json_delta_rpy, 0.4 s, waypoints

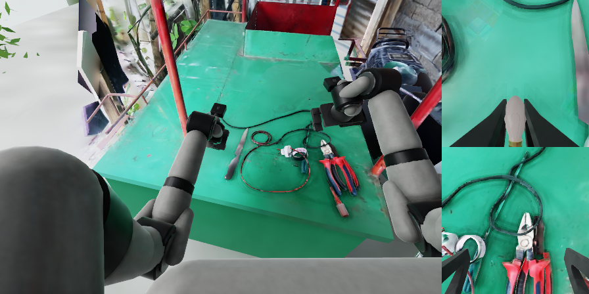R 588 -278 141, 49 -11 -87, 5 -99 15, 89. L 622 72 37, 58 -20 -79, -34 -94 -1, 16. Base. Camera 66 58 578, 70 0 -72, 0 -100 -1

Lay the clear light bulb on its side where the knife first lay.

{"right": {"position": {"x": 0.1, "y": 0.2, "z": -0.1}, "rotation": {"roll": 0.0, "pitch": -0.6, "yaw": 0.3}}, "left": {"position": {"x": -2.9, "y": 21.1, "z": -3.2}, "rotation": {"roll": -0.9, "pitch": 0.7, "yaw": 0.0}, "grip": 0.11}}
